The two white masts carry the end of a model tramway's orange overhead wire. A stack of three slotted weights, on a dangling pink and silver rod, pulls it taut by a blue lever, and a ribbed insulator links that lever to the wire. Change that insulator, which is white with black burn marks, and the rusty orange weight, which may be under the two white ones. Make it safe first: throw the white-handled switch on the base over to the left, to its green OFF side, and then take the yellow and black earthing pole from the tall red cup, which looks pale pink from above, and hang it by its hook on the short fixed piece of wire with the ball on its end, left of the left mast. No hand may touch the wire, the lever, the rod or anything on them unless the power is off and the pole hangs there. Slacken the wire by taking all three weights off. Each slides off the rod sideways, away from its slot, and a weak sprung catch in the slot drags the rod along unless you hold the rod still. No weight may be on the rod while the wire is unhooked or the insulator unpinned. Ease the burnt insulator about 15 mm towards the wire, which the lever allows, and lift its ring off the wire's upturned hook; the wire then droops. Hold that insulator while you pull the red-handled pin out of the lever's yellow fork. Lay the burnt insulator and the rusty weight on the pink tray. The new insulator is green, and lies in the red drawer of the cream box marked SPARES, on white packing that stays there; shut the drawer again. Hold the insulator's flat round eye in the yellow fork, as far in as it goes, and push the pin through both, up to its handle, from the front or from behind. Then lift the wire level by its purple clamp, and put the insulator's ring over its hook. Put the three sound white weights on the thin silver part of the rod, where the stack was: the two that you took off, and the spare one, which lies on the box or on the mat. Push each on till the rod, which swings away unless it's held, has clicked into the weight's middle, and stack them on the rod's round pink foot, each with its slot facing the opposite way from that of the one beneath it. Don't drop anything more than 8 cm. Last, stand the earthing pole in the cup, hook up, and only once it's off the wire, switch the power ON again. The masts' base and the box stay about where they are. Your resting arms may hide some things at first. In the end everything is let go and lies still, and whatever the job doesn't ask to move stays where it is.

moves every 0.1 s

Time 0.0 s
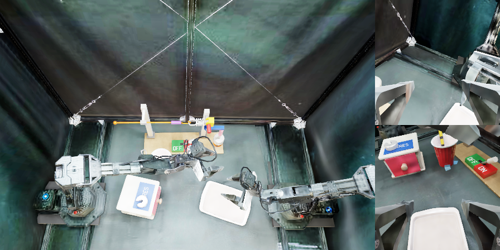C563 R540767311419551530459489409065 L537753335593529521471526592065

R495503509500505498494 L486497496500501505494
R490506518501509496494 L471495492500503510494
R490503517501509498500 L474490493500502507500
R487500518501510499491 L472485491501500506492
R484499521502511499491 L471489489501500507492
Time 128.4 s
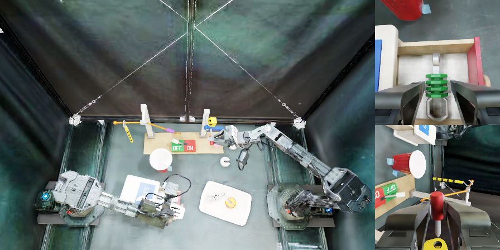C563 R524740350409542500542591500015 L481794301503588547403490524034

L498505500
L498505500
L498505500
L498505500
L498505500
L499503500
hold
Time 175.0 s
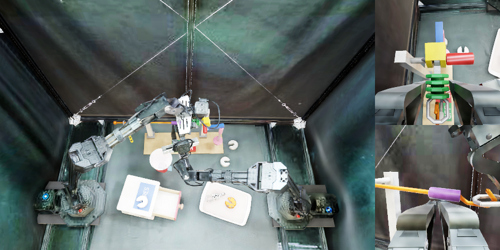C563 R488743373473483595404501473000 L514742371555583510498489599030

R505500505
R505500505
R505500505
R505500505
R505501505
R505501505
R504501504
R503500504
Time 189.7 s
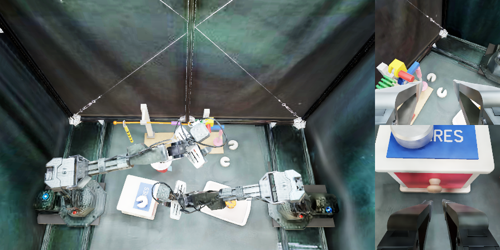C563 R478792301437576513481501402014 L523720341571556542450499587041

R501469488504488519511
R496471491503486519518
R493473495502486518512
R489476501500486517518
R486477505499485516512
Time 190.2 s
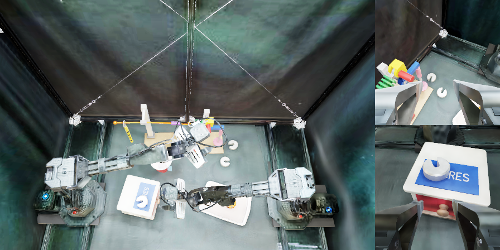C563 R473779299416554500500501400042 L523720341571556542450499587041

R483481504498483514518
R481484505499480512513
R484491503500484508515
R489495502500489505509
R492498499499492503505
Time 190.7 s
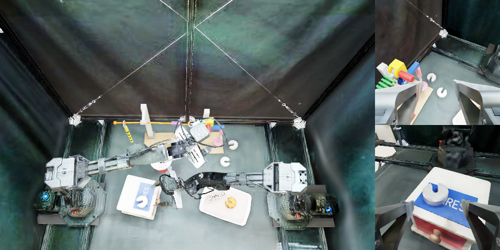C563 R466772301411541481522501402064 L523720341571556542450499587041

R493498499498493502500
R493498501498494502500
R495499501499497501500
R498501501
R499502499
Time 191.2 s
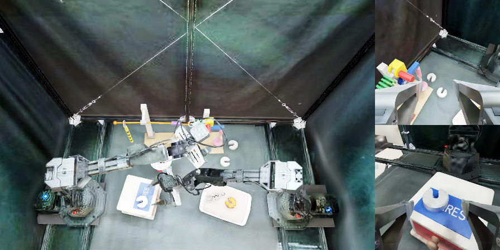C563 R465771302411539474528501404065 L523720341571556542450499587041

hold
hold
hold
hold
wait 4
R493506496
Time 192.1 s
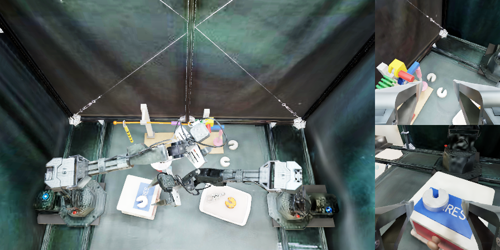C563 R464772302411539475528500404065 L523720341571556542450499587041

R485512494
R481515493500501501500
R482514490
R486511490
R491506494
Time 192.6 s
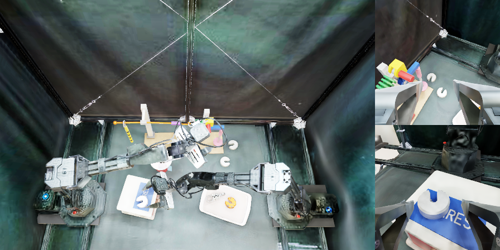C563 R457778300411538476526499403065 L523720341571556542450499587041

R493505495
R493505496
R494506494
R495505494
R496505495
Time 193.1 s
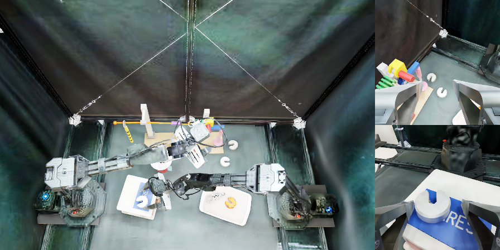C563 R455780300411538476526499403065 L523720341571556542450499587041

R496504495
R495505495
R497503495
R499503495
R500503496
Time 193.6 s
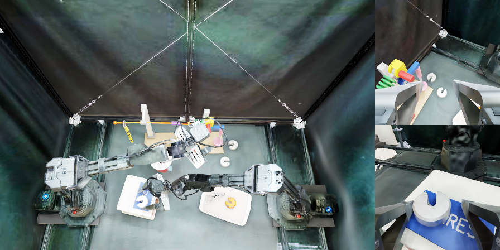C563 R453781299410537476525499403065 L523720341571556542450499587041

R500503495
R501503495
R501502495
R501503495
R501503495
R501503495
R501503495
R501503495
R501503496
R501503496
R501503496
R501503496
R501503496
R501503496
R501503496
R501503496
R501500496
R501498496
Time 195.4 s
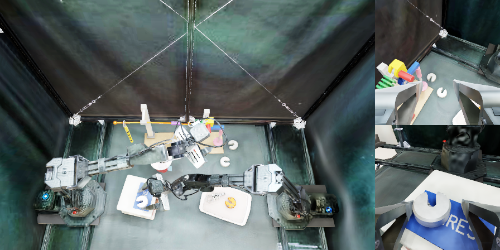C563 R453781299410537476526500403065 L523720341571556542450499587041

R501498496
R501499497
R501499497500500500472
R501499497500500500472
R501499500500500500483
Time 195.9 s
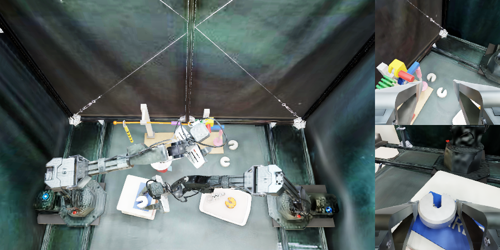C563 R453781297411538475527500404049 L523720341571556542450499587041

R501499504500501499489
R501499504500501499489
R501498504500501500489
R501498504
R502498504
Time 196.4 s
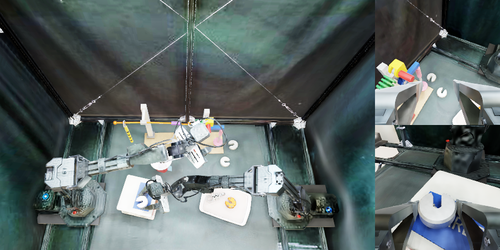C563 R453781297411538475527501404049 L523720341571556542450499587041

R502498504
R502499504
R502486504
R502472504
R514469511499498500490
